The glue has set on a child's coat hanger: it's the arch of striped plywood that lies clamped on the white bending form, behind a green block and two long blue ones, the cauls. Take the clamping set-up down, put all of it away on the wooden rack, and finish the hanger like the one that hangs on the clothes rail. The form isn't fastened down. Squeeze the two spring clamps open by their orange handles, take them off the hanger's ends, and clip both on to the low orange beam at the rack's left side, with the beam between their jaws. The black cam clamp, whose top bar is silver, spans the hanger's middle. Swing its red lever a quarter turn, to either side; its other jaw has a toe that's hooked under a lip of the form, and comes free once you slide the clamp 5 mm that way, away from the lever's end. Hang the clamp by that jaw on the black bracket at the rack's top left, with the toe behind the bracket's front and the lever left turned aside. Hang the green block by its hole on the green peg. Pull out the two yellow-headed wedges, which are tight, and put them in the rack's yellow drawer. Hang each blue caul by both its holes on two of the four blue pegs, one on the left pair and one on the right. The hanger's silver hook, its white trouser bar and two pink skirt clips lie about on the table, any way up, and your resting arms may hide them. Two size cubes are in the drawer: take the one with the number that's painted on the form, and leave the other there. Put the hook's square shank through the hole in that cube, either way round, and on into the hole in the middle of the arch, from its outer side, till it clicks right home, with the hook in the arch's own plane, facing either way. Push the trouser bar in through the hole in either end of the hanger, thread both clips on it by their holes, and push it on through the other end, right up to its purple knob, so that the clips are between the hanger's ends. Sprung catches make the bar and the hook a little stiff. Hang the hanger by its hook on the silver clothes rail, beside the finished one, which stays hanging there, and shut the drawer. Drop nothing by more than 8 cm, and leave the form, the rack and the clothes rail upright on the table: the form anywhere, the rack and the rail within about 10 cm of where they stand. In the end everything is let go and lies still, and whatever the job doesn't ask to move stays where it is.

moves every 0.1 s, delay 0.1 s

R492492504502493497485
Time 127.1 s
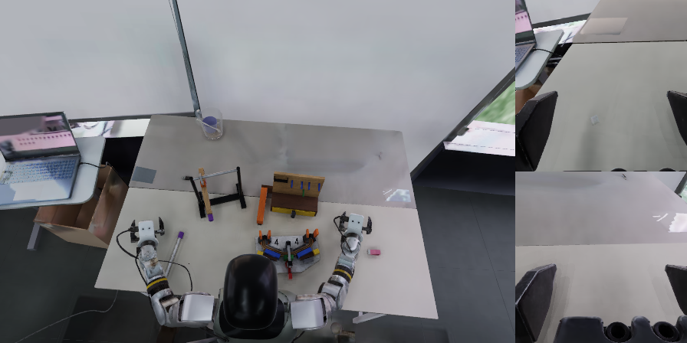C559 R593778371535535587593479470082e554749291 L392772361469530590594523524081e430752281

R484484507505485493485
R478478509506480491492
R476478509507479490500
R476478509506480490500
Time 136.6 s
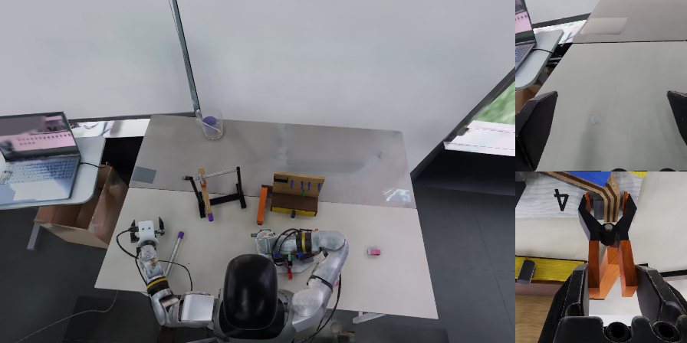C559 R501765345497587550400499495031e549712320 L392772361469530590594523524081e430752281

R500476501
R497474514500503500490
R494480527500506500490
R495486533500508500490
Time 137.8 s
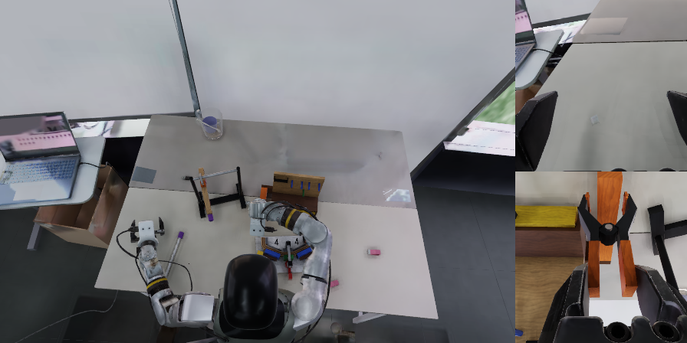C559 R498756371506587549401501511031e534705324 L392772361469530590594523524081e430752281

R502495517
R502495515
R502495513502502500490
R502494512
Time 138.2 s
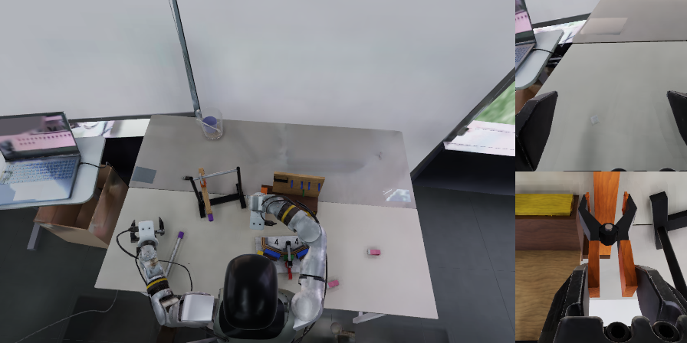C559 R498756375506587549401500512031e531705325 L392772361469530590594523524081e430752281

R502494512
R502494512
R502494510
R503495507
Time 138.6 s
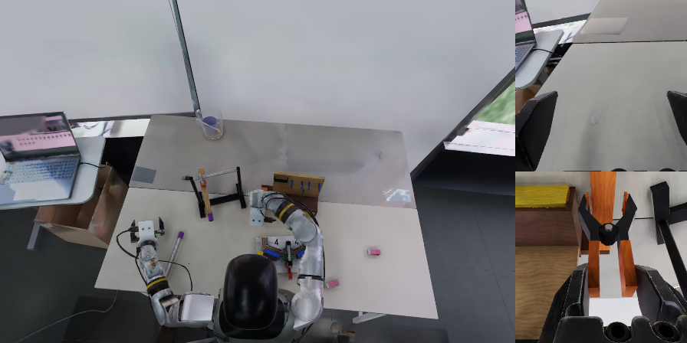C559 R498755377506587549401500512031e529705325 L392772361469530590594523524081e430752281

R502495504
R501495503
R501495503
R501495503
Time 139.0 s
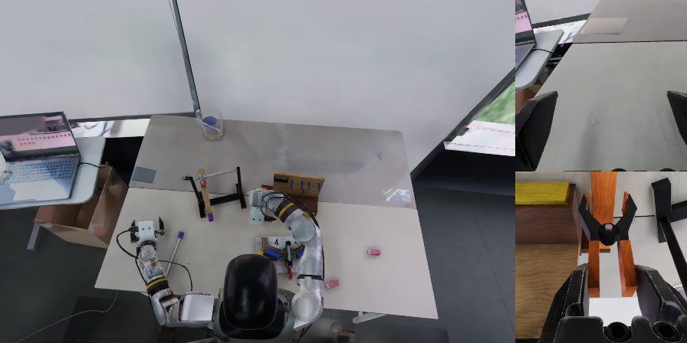C559 R498755378506587549401500512031e528705325 L392772361469530590594523524081e430752281

R501496503
R501498502
hold
hold
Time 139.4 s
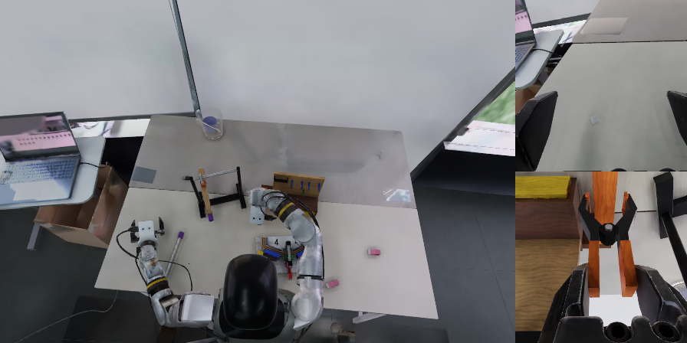C559 R498754378507586550401500512031e528705325 L392772361469530590594523524081e430752281

hold
R500505499
R501510499
R501514499501501501490
R503510500
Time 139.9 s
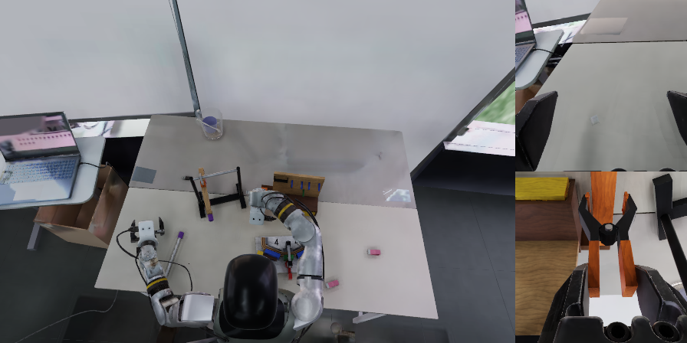C559 R498757378506586551401500512031e528706325 L392772361469530590594523524081e430752281

R501508500
R501508500
R502511499
R500511499
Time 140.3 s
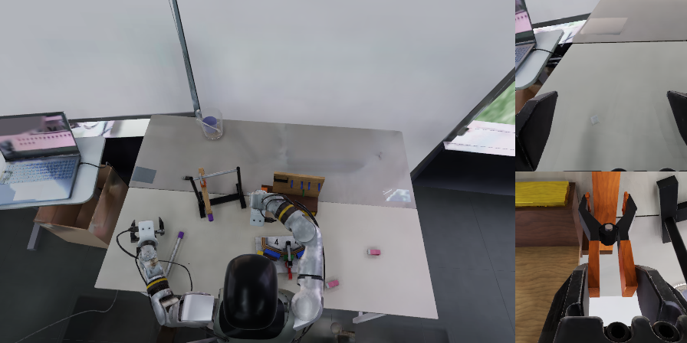C559 R499759378507585551401500513031e529707325 L392772361469530590594523524081e430752281

R500511499
R500508499
R501505500
R500503499
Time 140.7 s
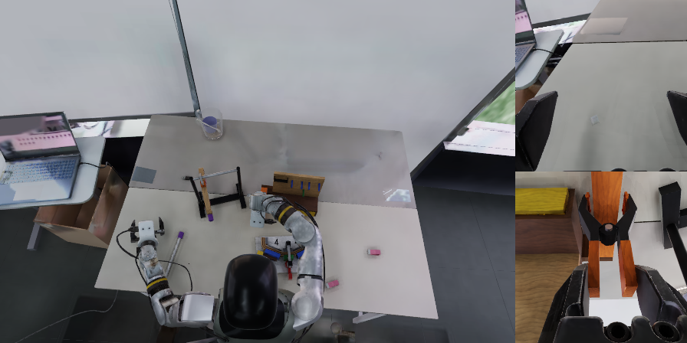C559 R499761378507585552401500513031e529708325 L392772361469530590594523524081e430752281

R500503499
R501503499
R501503499
R501502499
hold
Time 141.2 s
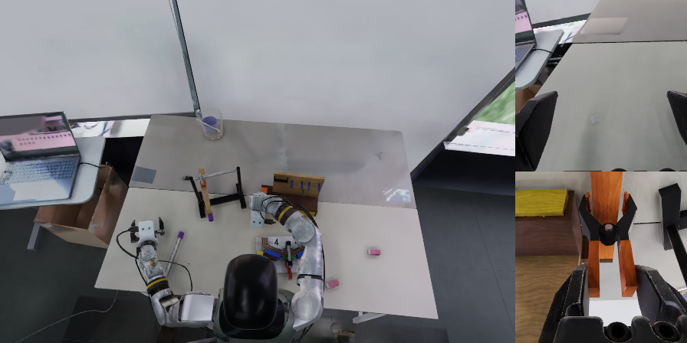C559 R499761378506586551401500513031e529709325 L392772361469530590594523524081e430752281

hold
hold
hold
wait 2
R500500500500500500531
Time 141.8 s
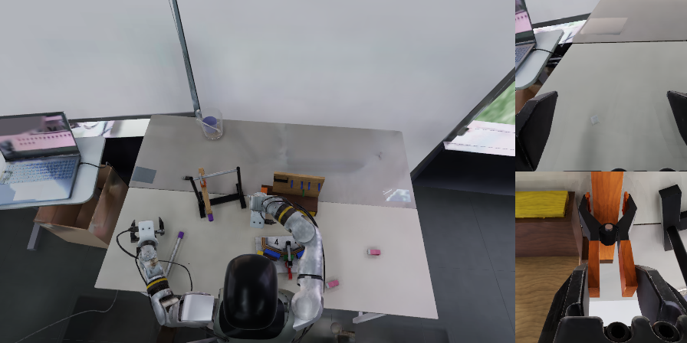C559 R499762378506586551401500513031e529709325 L392772361469530590594523524081e430752281

R500500500500500500531
R500500500500500500525
R500500500500499500506
hold
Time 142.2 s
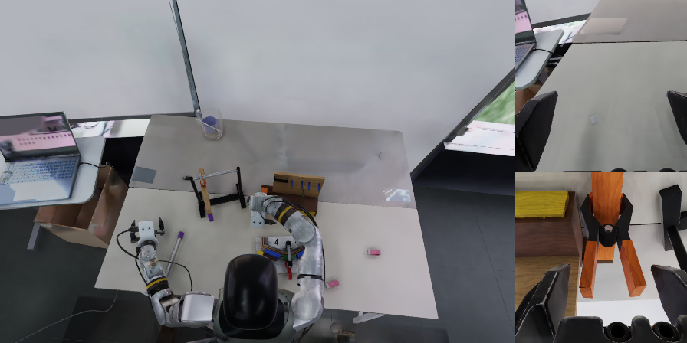C559 R499762378506586551401500513061e529709325 L392772361469530590594523524081e430752281

hold
hold
R500486490500502503500
R501472479500504506500
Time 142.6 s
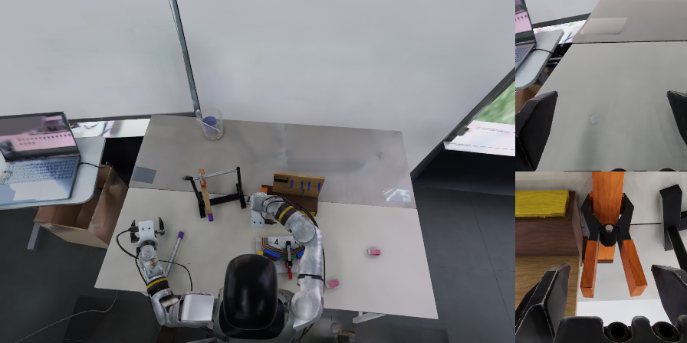C559 R500761377506585552401500513061e532708325 L392772361469530590594523524081e430752281

R501476477499506513500
R498488480500507518500
R502497486500509521500
R503499487500510522500
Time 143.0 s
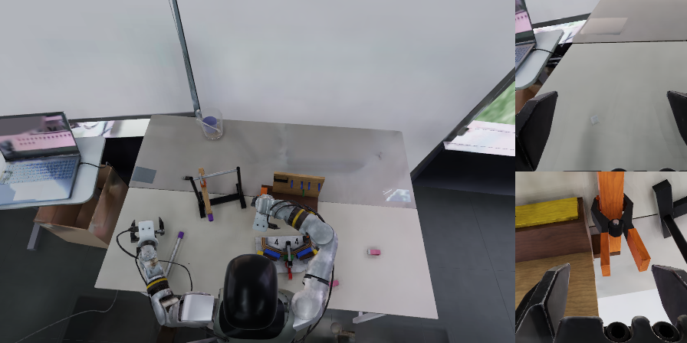C559 R503756371498586551404484524061e543707322 L392772361469530590594523524081e430752281

R502497489501510523500
R501497489501510523500
R501496489502510522506
R502496490502510522506
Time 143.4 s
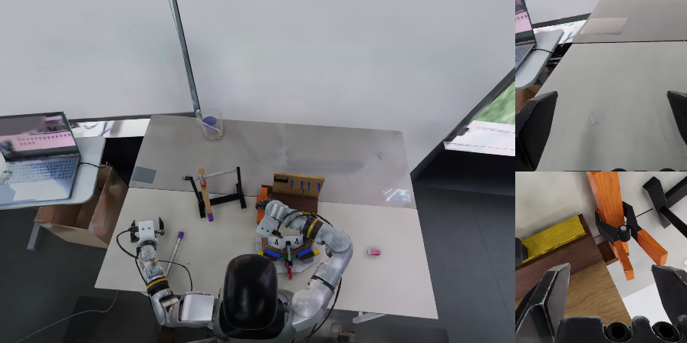C559 R507756367483583554418458539065e554711316 L392772361469530590594523524081e430752281

R503495490502510522500
R504495490502510523500
R504495490502510523500
R504495490502510523500
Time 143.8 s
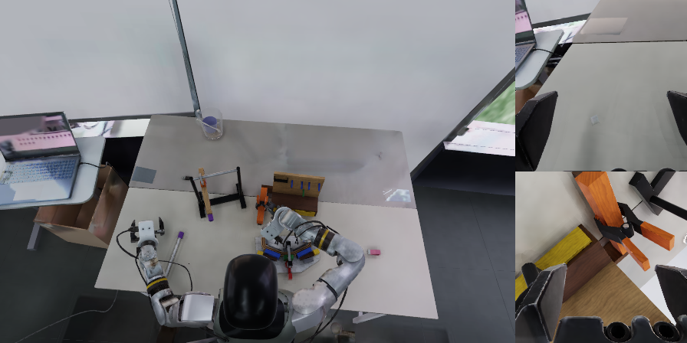C559 R510757364473577557434441548066e561713310 L392772361469530590594523524081e430752281

R504494491502510522500
R505494491502510522500
R505494491502510522500
R506495491502510522500
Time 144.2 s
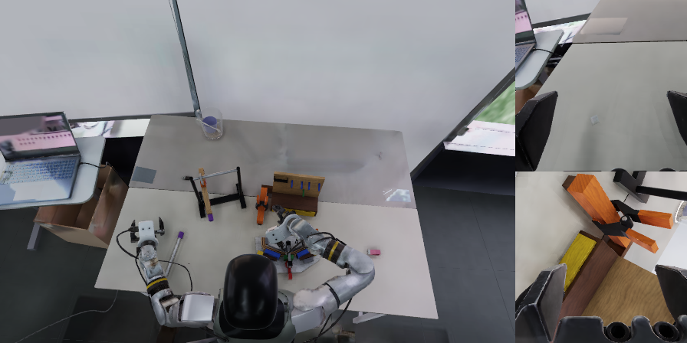C559 R514756361463568563458427554066e567715302 L392772361469530590594523524081e430752281

R505495491502510522500
R506495491502510522500
R506494491502510522500
R507495490501510522500e508504478
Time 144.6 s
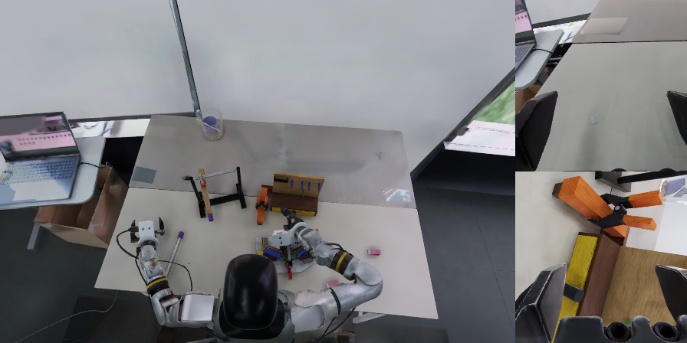C559 R519756357457556571489419557066e571716294 L392772361469530590594523524081e430752281

R506495490501510522500e507503479
R507493491502510522500
R507491492503510522500
R507495490502510522500
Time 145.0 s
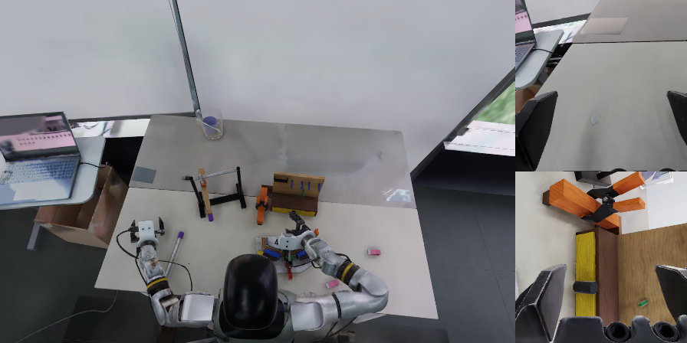C559 R522756354456545577514418556066e573716288 L392772361469530590594523524081e430752281

R507496490502510522500
R509497491501511522500
R510497490501511522500
R510497490501511522500
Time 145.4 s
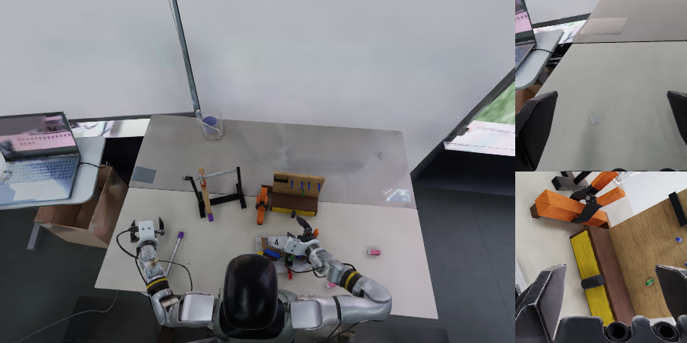C559 R526755351457532584541424550066e574716283 L392772361469530590594523524081e430752281

R511498490501511521500
R511499490501511522500
R511499489500511522500
R511500488500511522500
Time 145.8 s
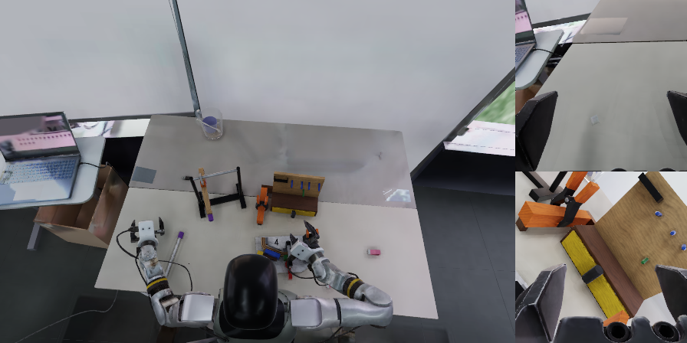C559 R531755348463520591565436541066e574718280 L392772361469530590594523524081e430752281

R511501488499511522500
R511502488499511522500
R511503488499511522500
R512504488499511522500
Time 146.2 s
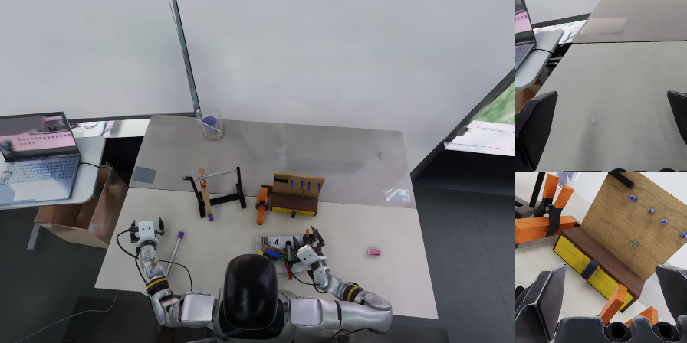C559 R536755345473510596585456528066e573722276 L392772361469530590594523524081e430752281

R512505487499511522500
R513506487499511522500
R512508487499511521500
R511510488499510519500
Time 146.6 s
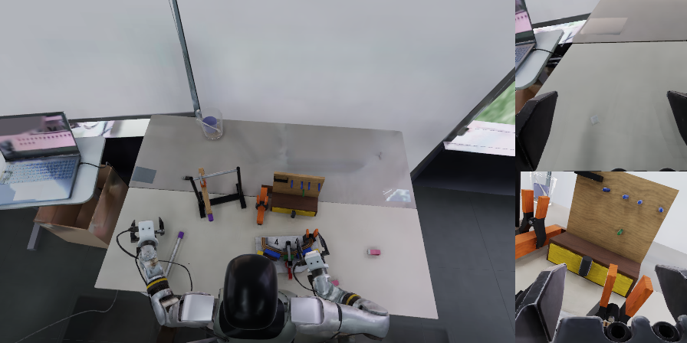C559 R540756342483503598595475517066e572726273 L392772361469530590594523524081e430752281

R508509490499508515500e494515486
R507509491499506512500
R506507493499504510500
R505507493499504509500
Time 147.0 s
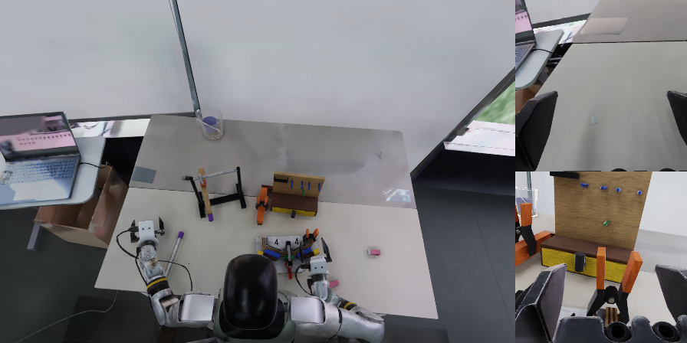C559 R543758339491500600599489509066e570731270 L392772361469530590594523524081e430752281

R504508492498504509500
R504509492498504509500
R503508493498503507500
R501507493498502505500
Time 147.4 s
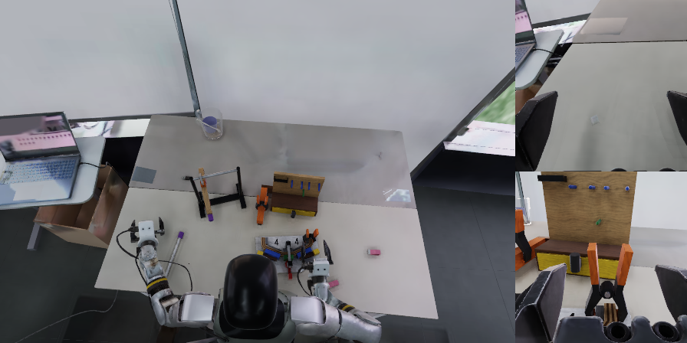C559 R545760339496499600600498504066e569734268 L392772361469530590594523524081e430752281

R499505494497501503500
R499505494497500502500
R498504494497500502500
R499505495497500502500
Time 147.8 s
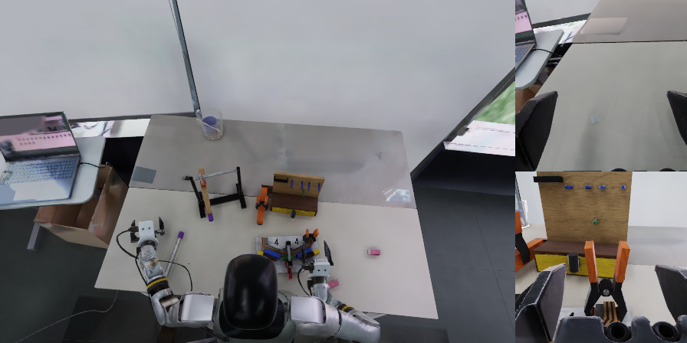C559 R545761338497499600600499503066e569734268 L392772361469530590594523524081e430752281

R498502496
R499501498
hold
hold
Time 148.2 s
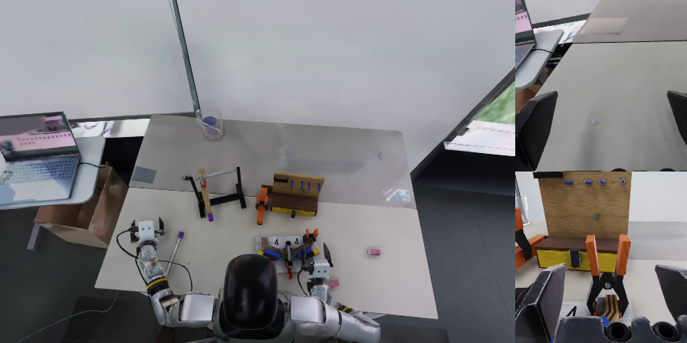C559 R545761337497501600600500503066e569734268 L392772361469530590594523524081e430752281

hold
R500499509
R499497517
R499497515
R500500513
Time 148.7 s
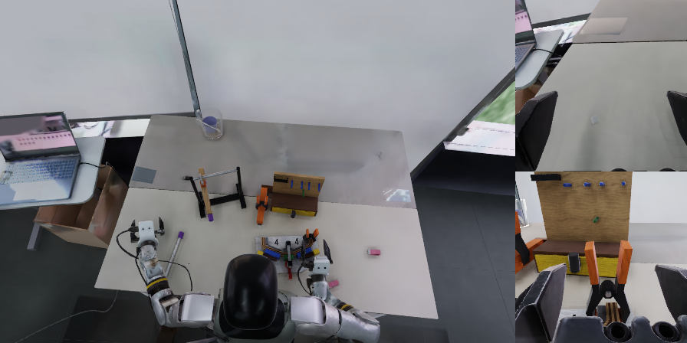C559 R545760341497501600600501503066e569734270 L392772361469530590594523524081e430752281

R500501513
R500500514
R500501509
R500501508
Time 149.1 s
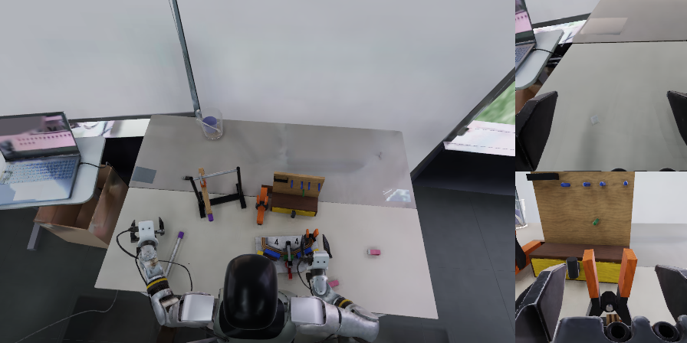C559 R544760345497501600600501503066e569735272 L392772361469530590594523524081e430752281

R500500508
R500500510
R500500510
R500500510
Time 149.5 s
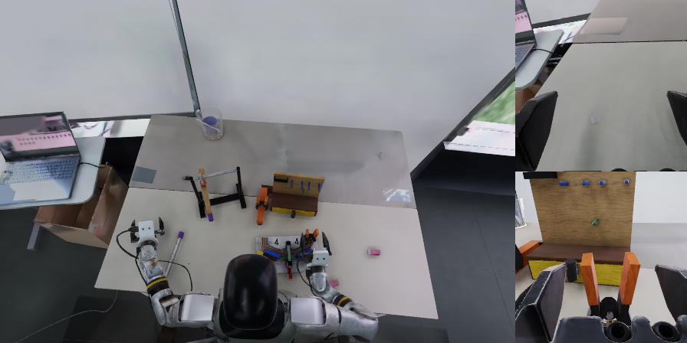C559 R544760347497501600600501503066e569736273 L392772361469530590594523524081e430752281

R500500507
R500500504
R500499502
R500499502
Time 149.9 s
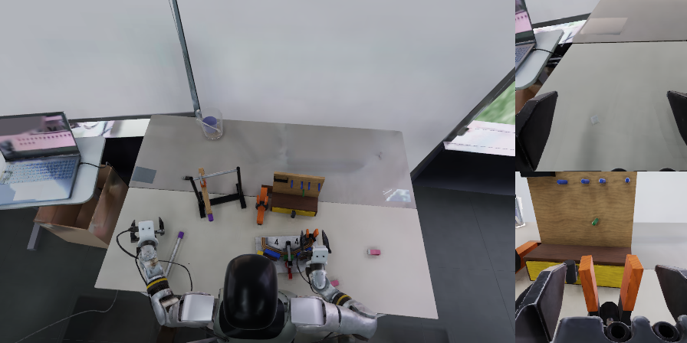C559 R544761349497502600600501503066e568736274 L392772361469530590594523524081e430752281

R500499502
R500499502
R500499502
R500498502
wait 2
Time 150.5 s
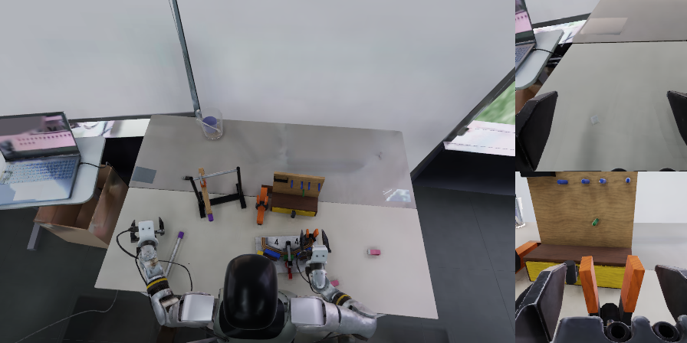C559 R544761349497502600600501503066e568736274 L392772361469530590594523524081e430752281

hold
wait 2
R500500500500500500460
R500500500500500500460
R500500500500500500460
